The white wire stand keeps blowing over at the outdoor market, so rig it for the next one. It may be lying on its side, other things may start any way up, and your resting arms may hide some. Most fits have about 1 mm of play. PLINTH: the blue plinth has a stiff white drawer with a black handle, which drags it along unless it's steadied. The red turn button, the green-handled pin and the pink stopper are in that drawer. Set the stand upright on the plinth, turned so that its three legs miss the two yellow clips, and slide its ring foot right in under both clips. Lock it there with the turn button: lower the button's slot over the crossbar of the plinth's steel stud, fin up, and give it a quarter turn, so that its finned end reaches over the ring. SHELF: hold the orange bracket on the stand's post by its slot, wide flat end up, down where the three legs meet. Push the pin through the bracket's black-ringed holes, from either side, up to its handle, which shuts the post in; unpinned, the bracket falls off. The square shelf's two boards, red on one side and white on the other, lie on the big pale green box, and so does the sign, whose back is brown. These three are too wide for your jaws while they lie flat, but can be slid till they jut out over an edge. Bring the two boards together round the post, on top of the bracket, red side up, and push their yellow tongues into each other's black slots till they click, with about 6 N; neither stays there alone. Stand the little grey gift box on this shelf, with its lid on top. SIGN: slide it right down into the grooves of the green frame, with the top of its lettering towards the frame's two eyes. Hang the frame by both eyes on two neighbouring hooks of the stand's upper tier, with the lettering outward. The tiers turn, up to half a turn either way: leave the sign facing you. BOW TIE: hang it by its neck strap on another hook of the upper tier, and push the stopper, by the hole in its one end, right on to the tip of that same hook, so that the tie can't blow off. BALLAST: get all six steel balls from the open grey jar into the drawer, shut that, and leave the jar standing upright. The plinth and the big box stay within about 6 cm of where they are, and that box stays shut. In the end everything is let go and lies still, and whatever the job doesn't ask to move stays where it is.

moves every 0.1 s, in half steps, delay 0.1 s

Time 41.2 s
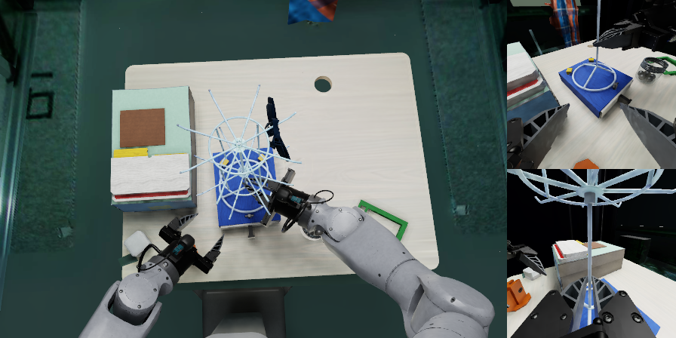C576 R492756306414520547547499588006e576685234 L474769282550557565580500439079e418685181

R500504502
R501504506
R501504510
R502504512
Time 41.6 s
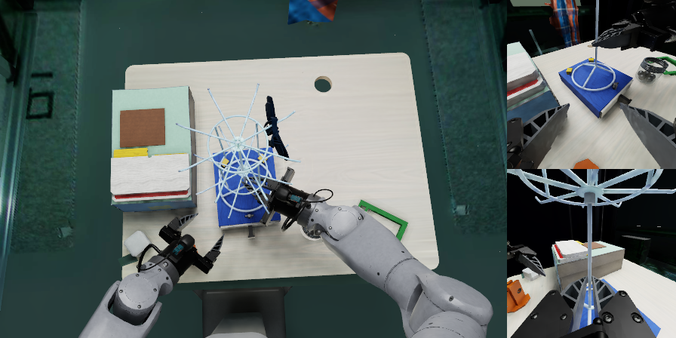C576 R492756307414519546547499588006e575685235 L474769282550557565580500439079e418685181

R502504512
R501504508
R501504508
R501504510
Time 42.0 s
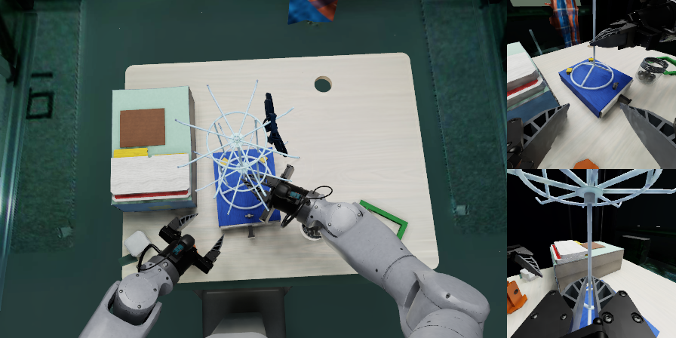C576 R492756309414519546547499588006e574685236 L474769282550557565580500439079e418685181

R502504512
R504504512
R503504510
R503504508
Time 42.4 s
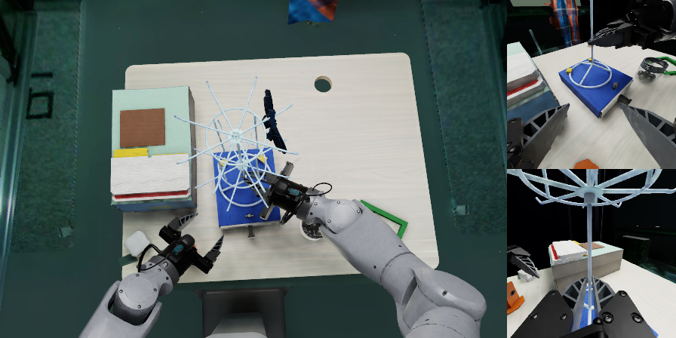C576 R492756311414519546547499588006e573685237 L474769282550557565580500439079e418685181

R503504504
R503504504
R502504502
R502504502
R502504502
R502504502
R502504502
R502504502
R502504502
R502504500
R504504499
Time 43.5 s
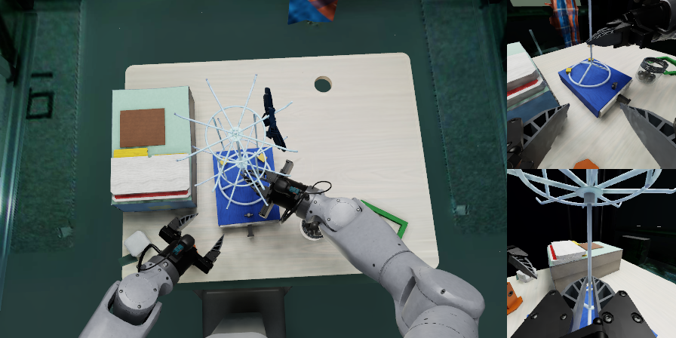C576 R491756311414519546547499588006e573685238 L474769282550557565580500439079e418685181

R504504499
R504504499500500500522
R504504499500500500522
R502502498500500500515
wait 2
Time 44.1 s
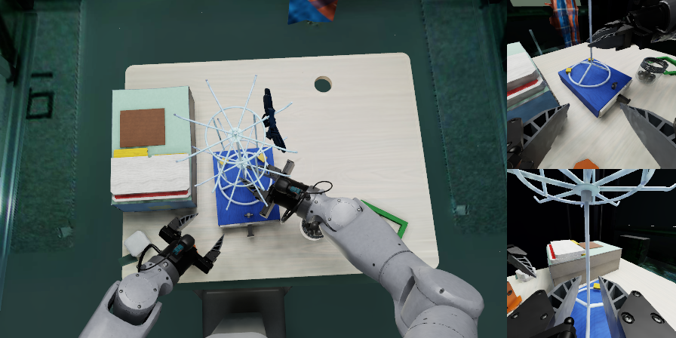C576 R492757311414520547548499588027e573685237 L474769282550557565580500439079e418685182

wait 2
R509496493 L502502500497500496484
R521496487 L502504502493500495484
R528496486 L501504504493500495491
R528496484 L499502506493500495500
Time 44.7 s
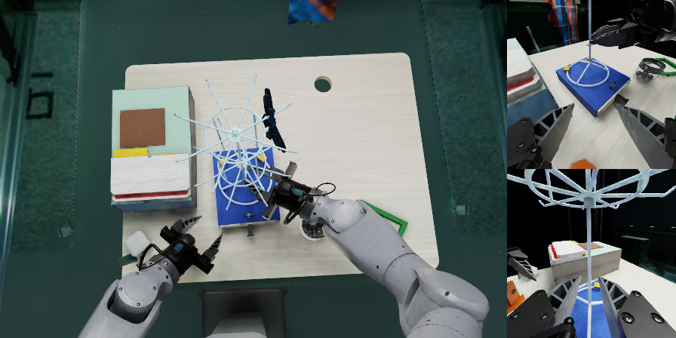C576 R494756310414519547547499588027e575685236 L475770282551558563579496439063e418686182

R528496486 L499504504493500495500
R530496486 L499502506493500495500
R528496484 L499504506493500495500
R524496485 L499502506496500497500
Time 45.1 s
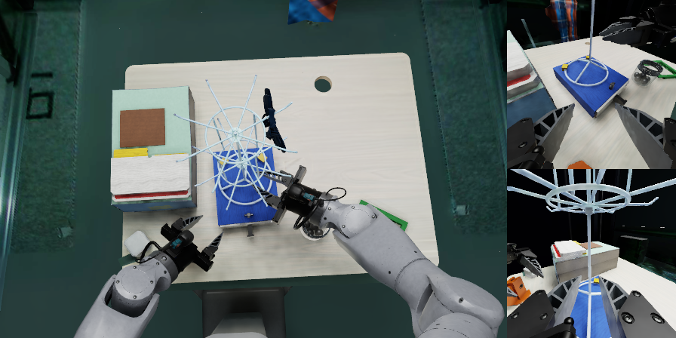C576 R500755307414519547548499588027e579682234 L475771282554559560579489439062e418687184

R524498483498500498500 L501506506489498493484
R526498482497502496500 L503508508487498490484
R528500480496502497500 L502506512487500490492
R522502481496502497500 L499506508489500491500
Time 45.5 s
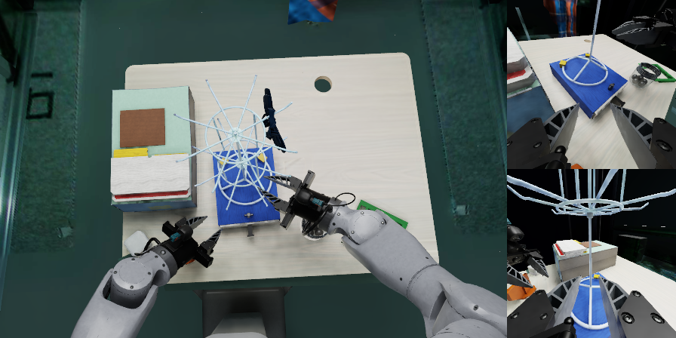C576 R504754304414521547548500588027e583680231 L476772283557560555578481440047e419688187

R512508480491506493500 L499504508491500493492
R501514476487510490500 L501506506489500493492
R498514470485510490500 L501504508491498493500
R496514468483510490500 L499502508493498493491
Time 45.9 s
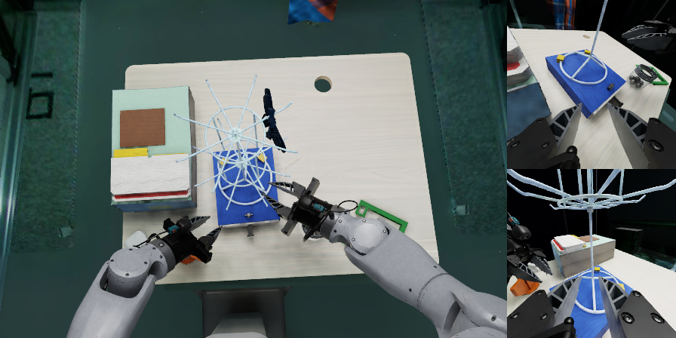C576 R506756301419529551554503584027e587678228 L477773284561561551576472442039e419689190

R494516471483512490500 L501504504491500493492
R492514471485512490500 L499504506491500495500
R495510478489506493500 L499502506
R495510478489506493500 L499502506495500495491
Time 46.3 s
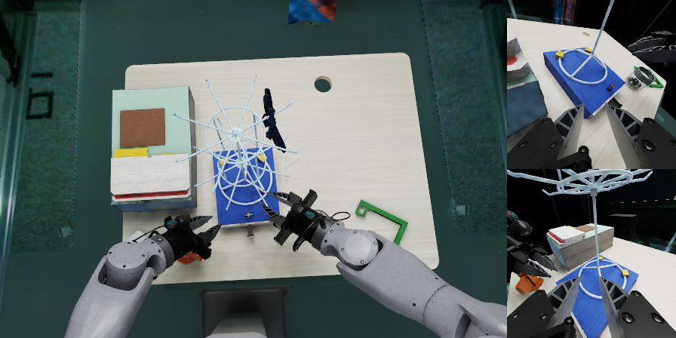C576 R505759296426540554561508579027e590676225 L477774284563561547575466444032e419690192

R497516478485512490500 L501504504491500493491
R490514469483512490500 L499504506491498495500
R493508479489506493500 L501500506496498497500
R493508479489506495500 L501502504495500495492
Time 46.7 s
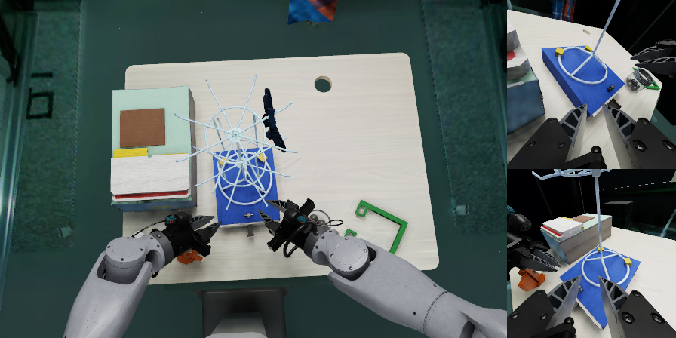C576 R504761292433550554568512573027e591675223 L478775285566561544574460446023e420691195

R495516478485512490500 L501504504493500493492
R490516473483512490500 L501504506491500493500
R489506481489506495500 L501502506494500497500
R491508481489508493500 L499502506494498497493
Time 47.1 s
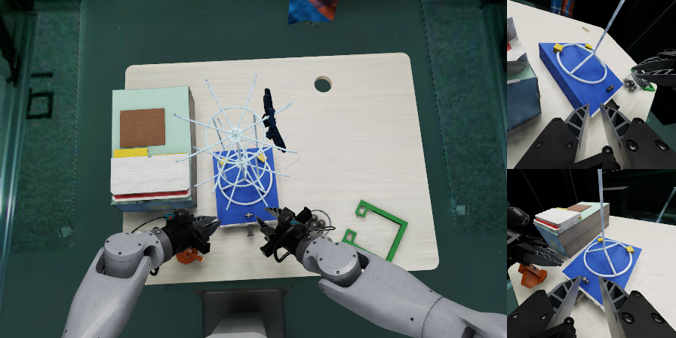C576 R503764288440560554574514566027e591675221 L478775285568560541572454447016e420691197

R493516479482514488500 L503504504491498493493
R487512478483512492500 L501504506493500493500
R486510482483512490500 L501504508491500493491
R489516481480516486500 L503504508489500491492
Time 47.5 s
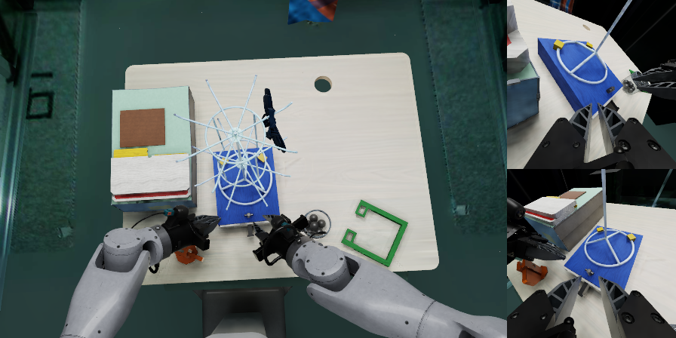C576 R503768284453572550582515556027e589677220 L479777286571560537570447451000e421692200

R486506488485512494500 L503502508493500493500
R486508488485512492500
R493514491482514488500
R485508490485512492500
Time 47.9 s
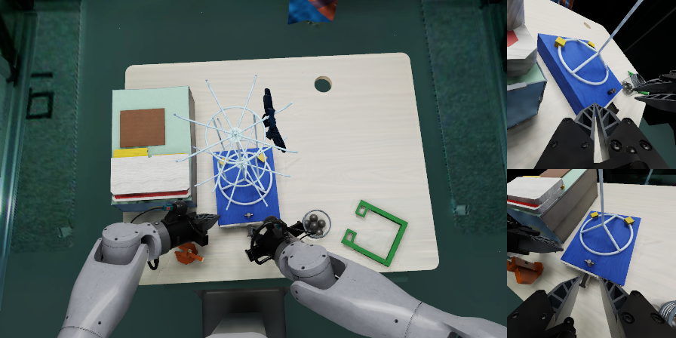C576 R501771281464582545588514545027e585681219 L479777287573559535568444452000e421693203

R489508495485512492500
R489510493483512490500
R490508497485512490500
R488508502485512492500
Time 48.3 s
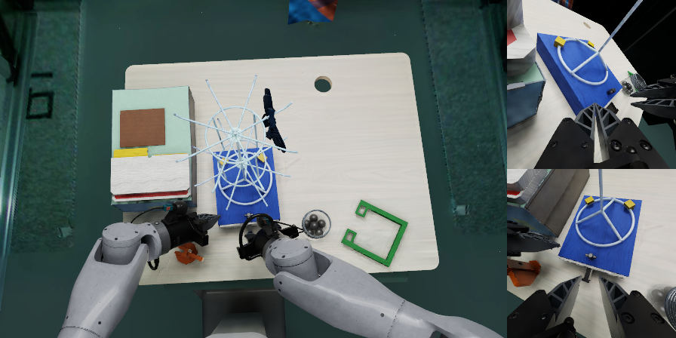C576 R500773280473588538592512536027e580684219 L479777287573559535568444453000e421693203

R490510501485512492500
R492508503487512492500
R492506501489510493500
R492506503491508493500
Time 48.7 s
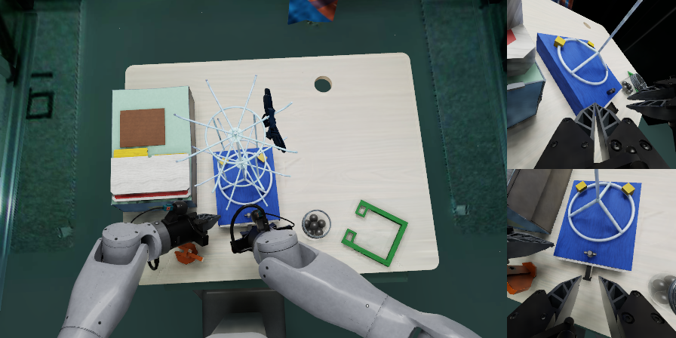C576 R499775279483594530596509526027e573689220 L479777287573559535568444453000e421693203

R494508501489508493500
R492508501487510494500
R492508503487510492500
R492504503494506497500
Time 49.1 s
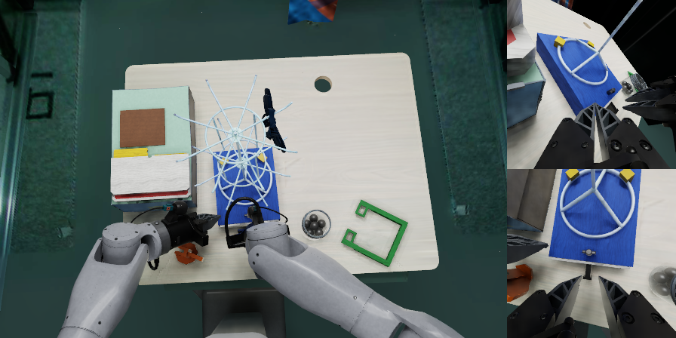C576 R499777279491597521598505519027e567691221 L479777287573559535568444453000e421693203

R492504503494506497500
R498508500489510491500
R492506501487510492500
R490506501487510494500
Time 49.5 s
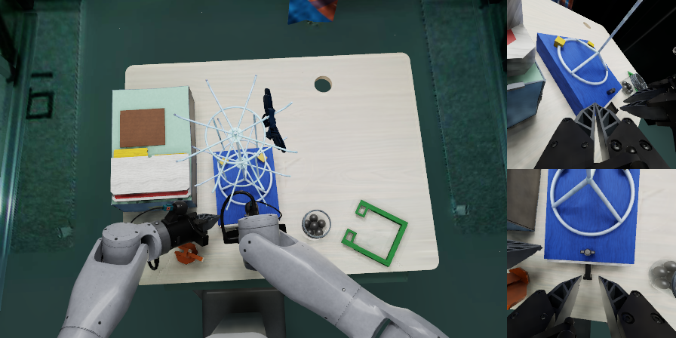C576 R499778279496599516599502513027e562693222 L479777287573559535568444453000e421693203

R494504503494506497500
R494502503
Re503498510
Re505498509
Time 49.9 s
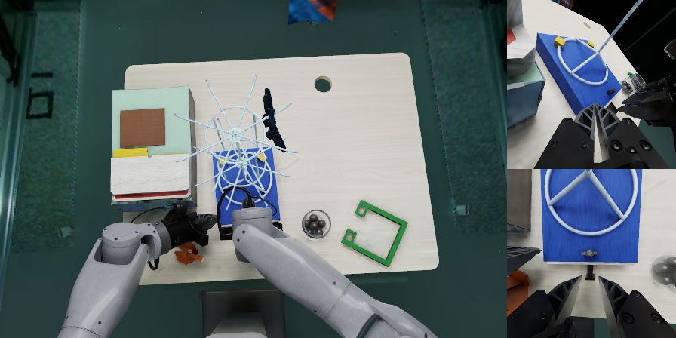C576 R497779279498599512600501510027e558694223 L479777287573559535568444453000e421693203

R504500503
R504500501
hold
hold
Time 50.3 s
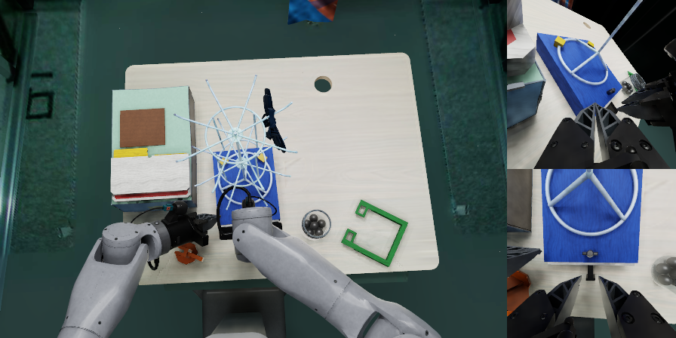C576 R498779279498599512600500510027e558694224 L479777287573559535568444453000e421693203

hold
R500508500 L500502498
R500514502 L500504498
R500516502 L500506500
R498514502 L498506502
R498514502 L498504502
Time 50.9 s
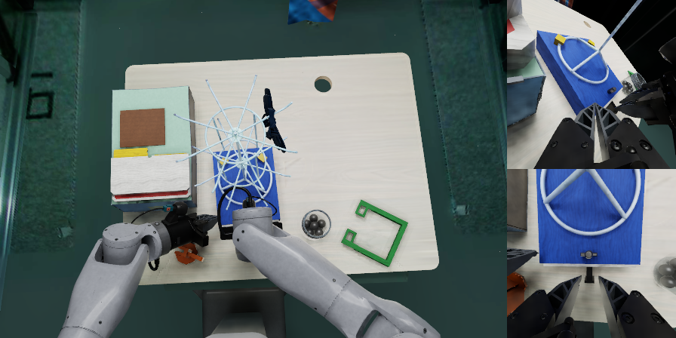C576 R498781279499599512600500510027e558694225 L479778287573559535568444453000e421693203

R498512502 L498504500
R498510502 L500504500
R498510500 L500504500
R498510500 L500504500
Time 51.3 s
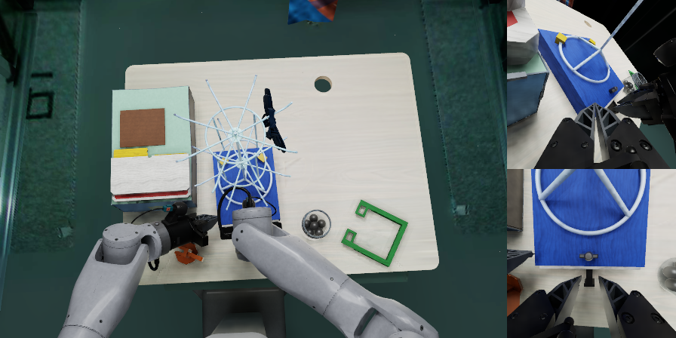C576 R498784280499599512600500510027e557694226 L479779287573559535568444453000e421693204

R500508500e504498512
R498508502e502498512 L500504500
R503508504
R502510502 L500504500
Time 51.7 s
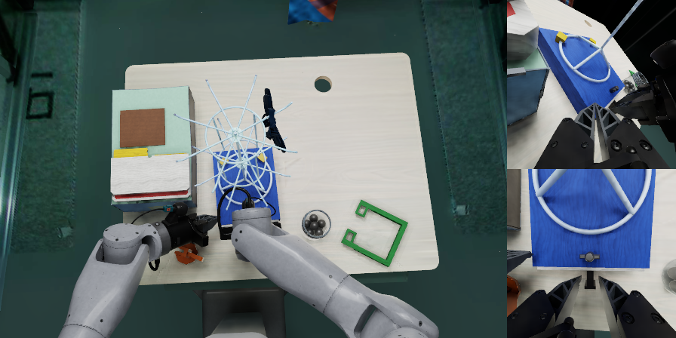C576 R498785280499599512600500510027e557694227 L479779286573559535568444453000e422693204

R498510502 L498504502
R498510502 L498504500
R498510502 L498504500
R498508500 L500504500
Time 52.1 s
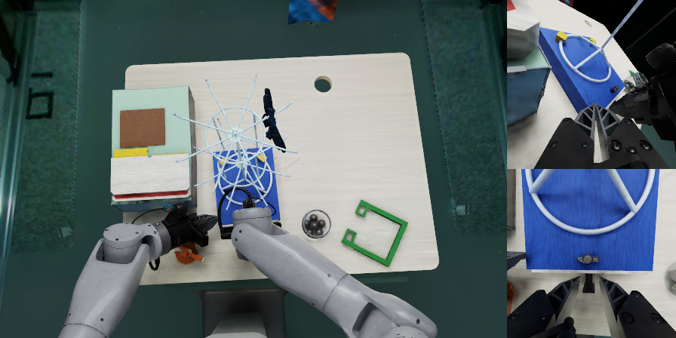C576 R498787280499599512600500510027e557694227 L479780287573558535568443453000e422693205

R498504500500500500473 L500504500
R498502500500500500473 L498504498
R500502500500500500488 L498504498
R500502500500500500491 L498504498
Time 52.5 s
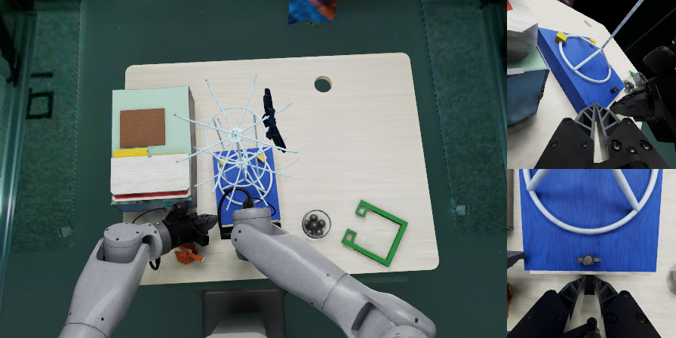C576 R498788280499599512600500510010e556694228 L479780287573558535567443453000e422693205

R500500500500500500491 L498504498
R500502500500500500491 L498504498
L498504498
L498504498
L498504498
L498504498
L498504498
L498504498
L497504496
L497504496
R499500496 L498506498
R501500492 L498506498
R502502482 L497506496
R503502473 L496506497
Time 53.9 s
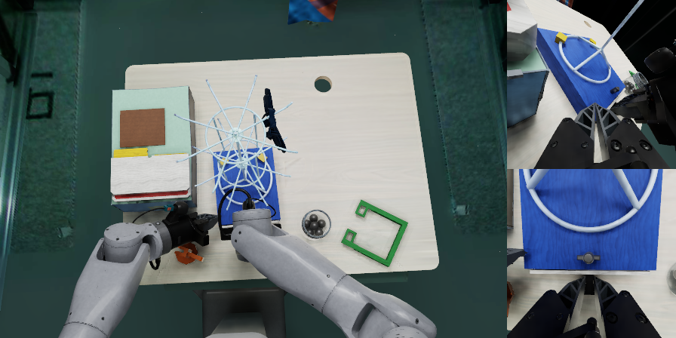C576 R498788279499599512600500510010e557694227 L480780287574558535567443452000e422693205

R502500467 L496506497
R502500466 L496506497
R502500467 L496506497
R502500467 L496506497
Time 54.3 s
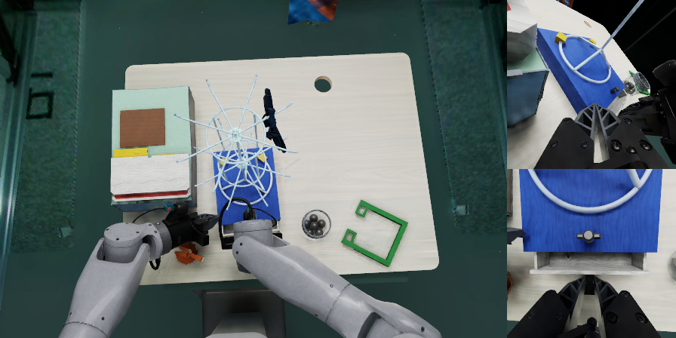C576 R498788274499599512600500510010e559694223 L480780287574558535567443452000e422693205

R502500467 L496506497
R502500467 L496506497
R501500480 L496506497
R502500482 L496506497
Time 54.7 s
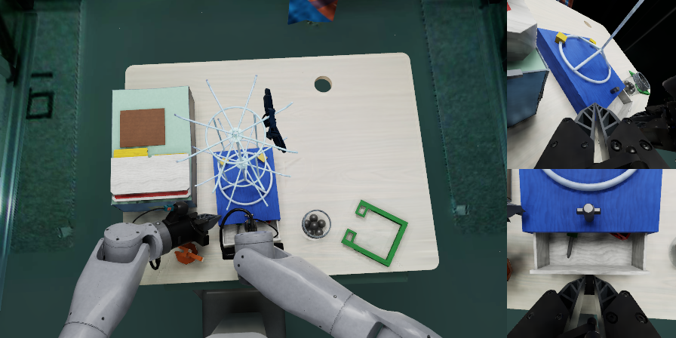C576 R499788268499599512600500510010e561694220 L480780287574558535567443452000e422693205

R501500480 L496506497
R501500476 L496506497
R501500478 L496506497
R501500480 L496506497
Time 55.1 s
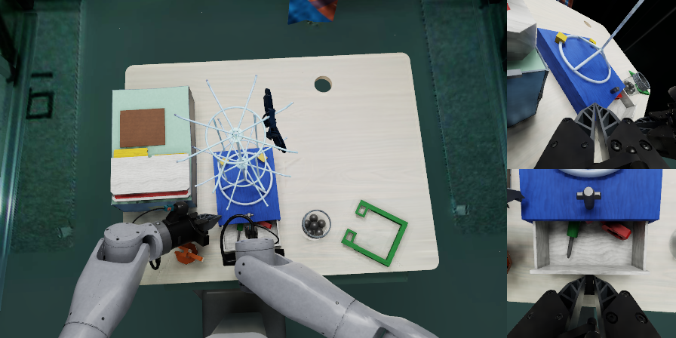C576 R499788264499599512600500510010e562693218 L480780287574558535567443452000e422693205

R500500482 L496506497
R500500486 L496506497
R500500486 L496506497
R500500486 L496506497
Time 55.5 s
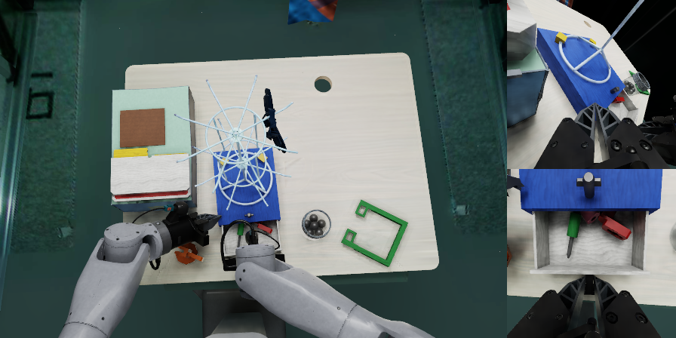C576 R499788262499599512600500510010e563693217 L480780287574558535567443452000e422693205

R500500486 L496506497
R500500488 L496506497
R500500488 L496506497
R500500488 L496506497
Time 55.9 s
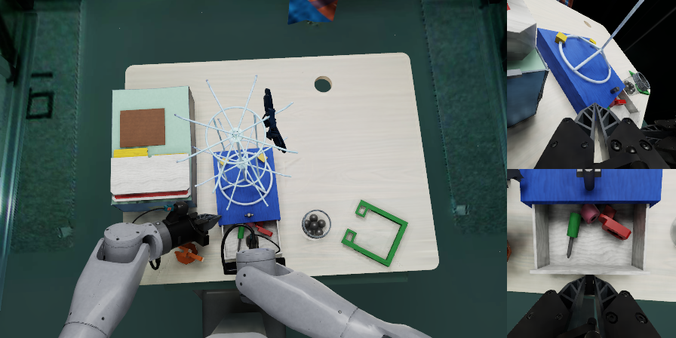C576 R500788260499599512600500510010e563693215 L480780287574558535567443452000e422693205

R500500486 L496506497
R500500486 L496506497
R500500488 L496506497
R500500488 L496506497
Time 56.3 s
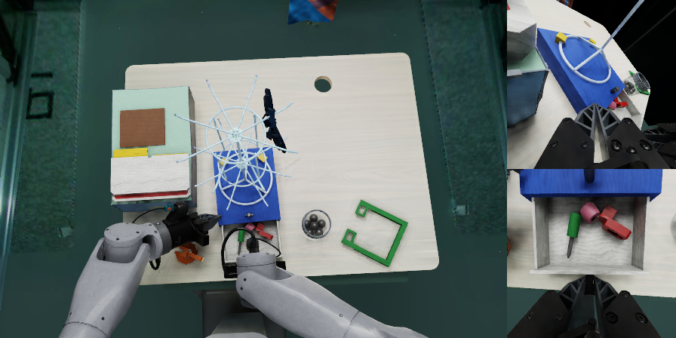C576 R500788258499599512600500510010e564693214 L480780287574558535567443452000e422693205

R500500486 L496506497
R500500486 L496506497
R499500492 L496506497
R499500496 L496506497
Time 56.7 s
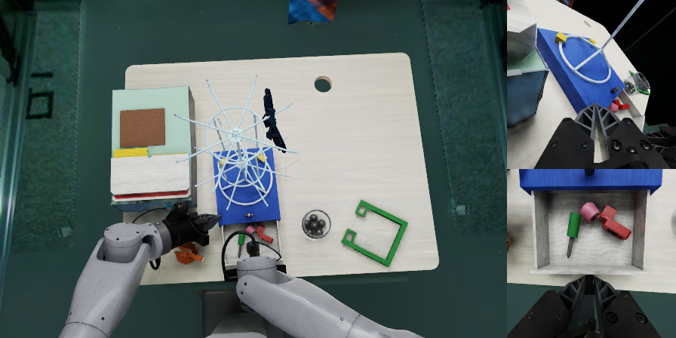C576 R500788256499599512600500510010e564692213 L480780287574558535567443452000e422693205

L496506497
L496506497
L496506497
L496506497
L496506497
L496506497
L496506497
L496506497
R500500498500500500514 L496506497
R500500498500500500514 L496506497
R500500500500500500510 L496506497
R500500502 L496506497
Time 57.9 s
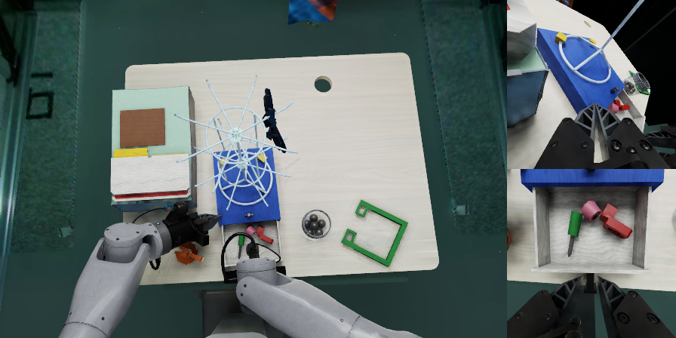C576 R500788255499599512599500510023e565692213 L480780287574558535567443452000e422693205

L496506497
L496506497
R501488504 L496504497
R501476504 L496500497
R501472504500498502500 L496498497
R502472502 L496496497
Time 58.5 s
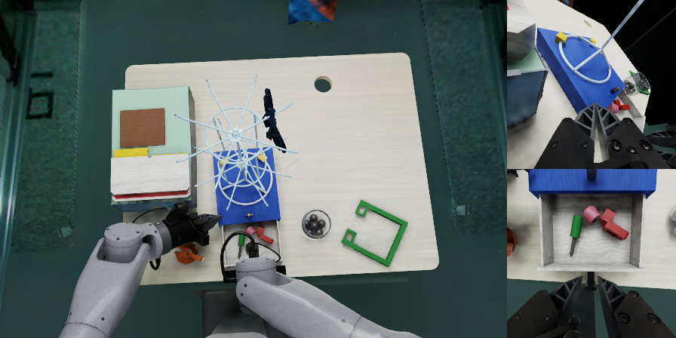C576 R500784256498599512599500510023e565692213 L480780287573558535568444453000e422693205

R504472503 L494494499
R503474504502498500500 L494494499
R506480511504486501500 L494488499
R510484517507474505500 L494482499
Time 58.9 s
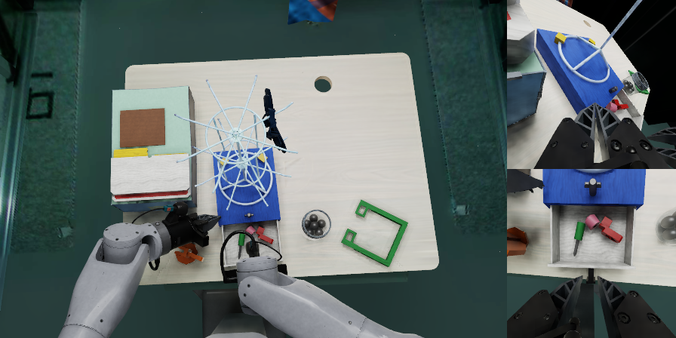C576 R500779256497599512599501514023e568691213 L479778286573558535568444452000e421693204

R517490524509468505500 L490482499
R521494525510466503500 L487486496
R522496527511466505500 L487488496
R520498528509466505500 L487488496
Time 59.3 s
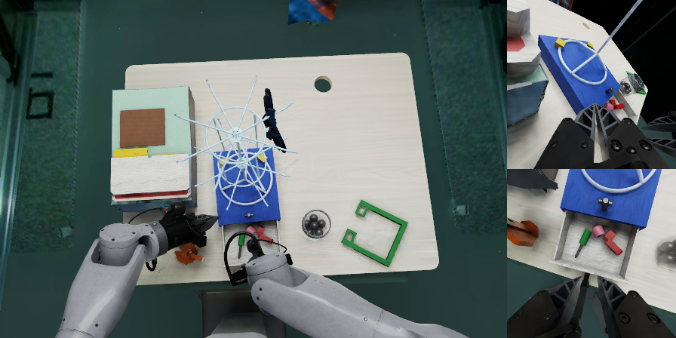C576 R502777260488598517592505539023e577687218 L478775286573558535568444452000e420692201

R522498529510466503500 L487488496
R520496528511468505500 L487490496
R516498518506482501500 L492492497
R516498518504482499500 L492492497
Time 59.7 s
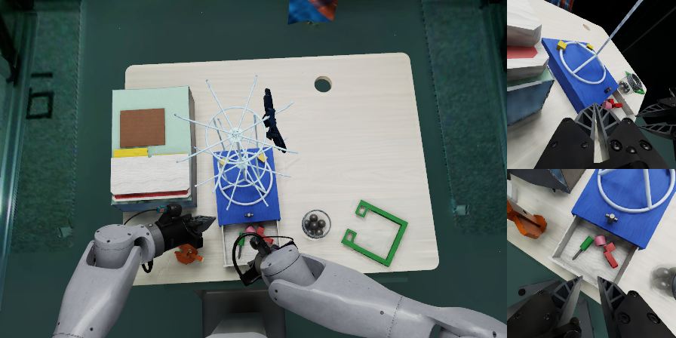C576 R504776264481596519582505557023e583682224 L477773285573559535568444453000e418691200

R510498517504476503500e523476537 L490492497
R517498522506480503500e523474535 L490492497
R517498524508482501500 L494494499
R515498520506482501500 L496498499
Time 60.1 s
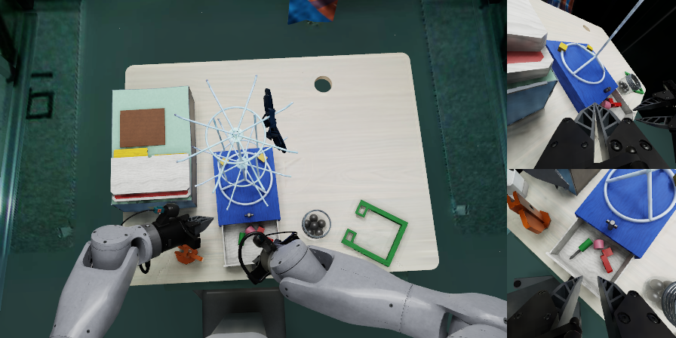C576 R505776266476595519573505569023e587678229 L475772285573559535568444453000e418691199

R512500517504482501500
R512500517506484501500
R510500515506486501500
R512500513504488501500
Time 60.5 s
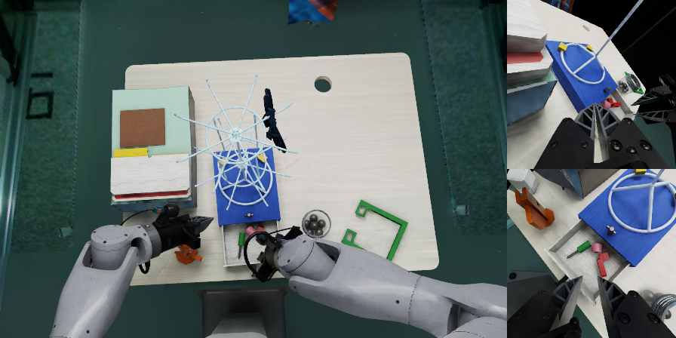C576 R507775268471594519563503578023e589675233 L475772285573559535568444453000e417691199

R510500515502488502500
R510500515504488501500
R510498515504488501500
R509500509502492500500
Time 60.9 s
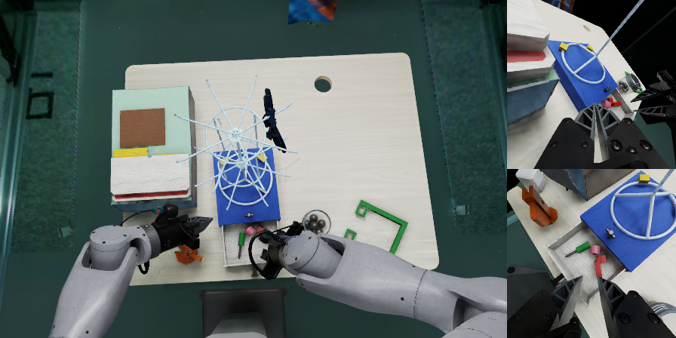C576 R508775270468593518555503583023e590673235 L475772285573559535568444453000e417691199

R510500513504492499500
R508500511504488501500
R510500513504488501500
R510500513504488501500
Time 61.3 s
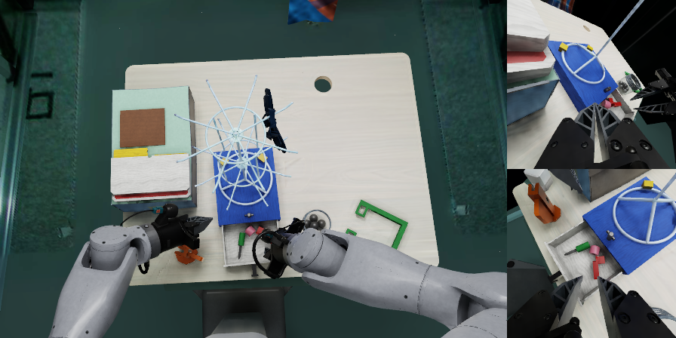C576 R509775271465592518549501587023e591671237 L475772285573559535568444453000e417691199

R510500513504488501500
R510500513502492500500
R507500509
R503500506
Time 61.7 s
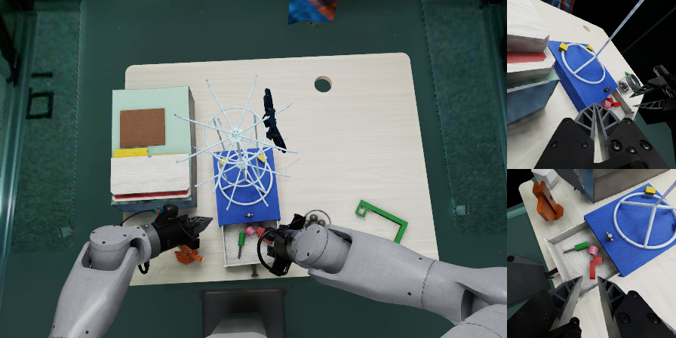C576 R510775273463591517542500591023e592670238 L475772285573559535568444453000e417691199

R502502502
R502502502
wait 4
R498508502
R495516505
R492516503
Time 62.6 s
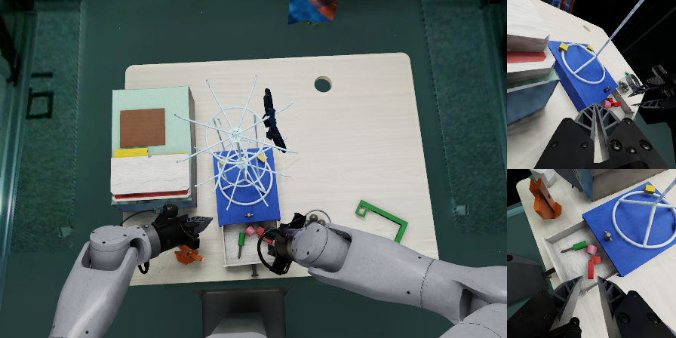C576 R510776274464592517542500591023e591670239 L475772285573559535568444453000e417691199

R492514503
R494514501
R494514501
R494512501
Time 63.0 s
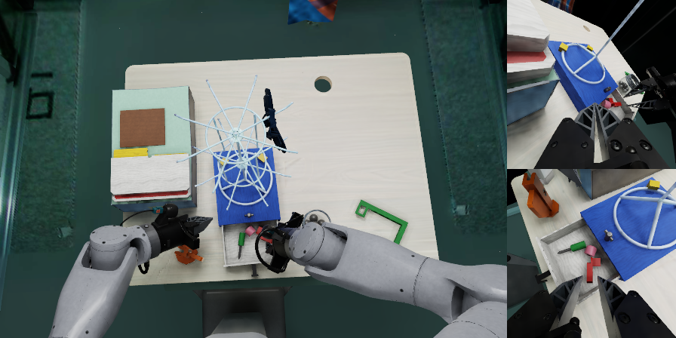C576 R509779274464592517542500591023e589672239 L475772285573559535568444453000e417691199

R494512501
R494510499
R496508499
R496508499
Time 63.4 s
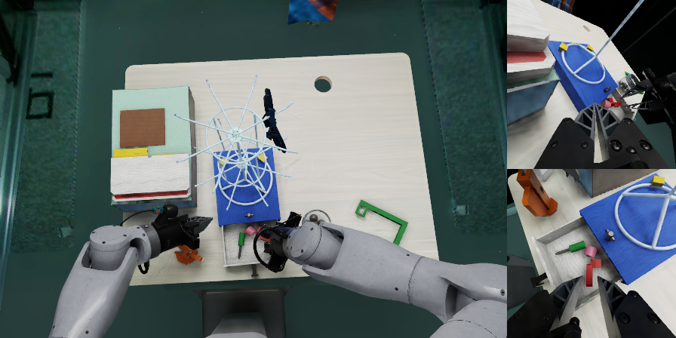C576 R508781275464592517542500591023e588673240 L475772285573559535568444453000e417691199

R496510501
R496510499
R496508499
R496508499
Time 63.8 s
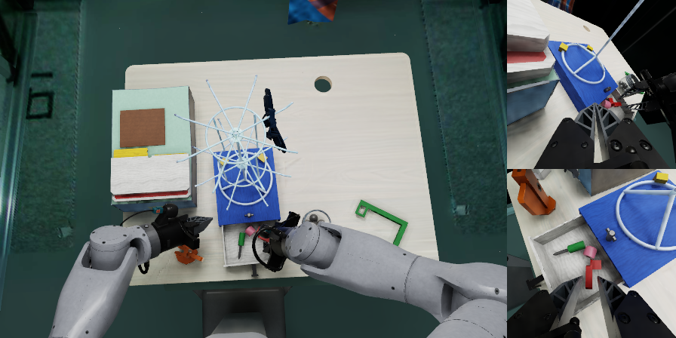C576 R507783275464592517542500591023e586674240 L475772285573559535568444453000e417691199

R494510499
R494510499
R496510499
R496506501
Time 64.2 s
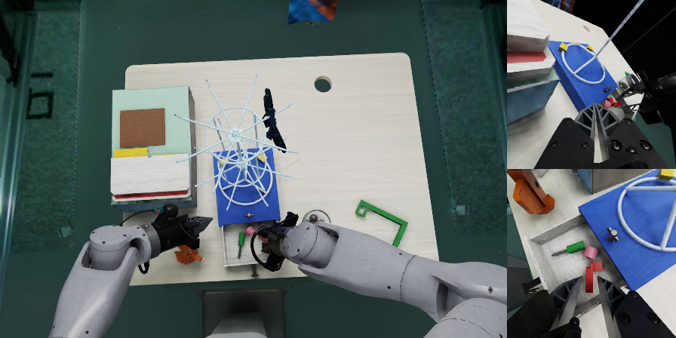C576 R506785275464592517542500591023e585675240 L475772285573559535568444453000e417691199

R498502498500500500478
R498500498500500502478
R500500498500500502490
R502502498500500500490
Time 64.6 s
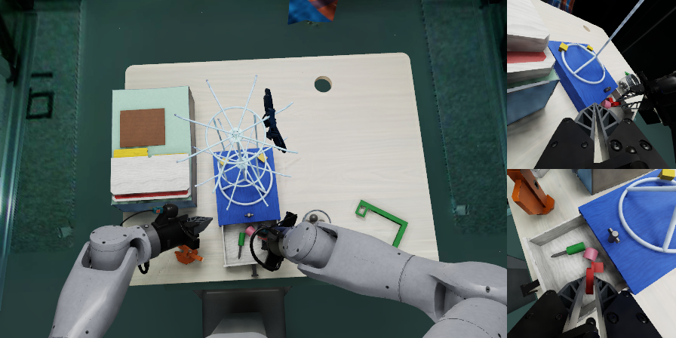C576 R506785276463591517542500591011e585676240 L475772285573559535568444453000e417691199

R504502497500500498490
hold
hold
hold
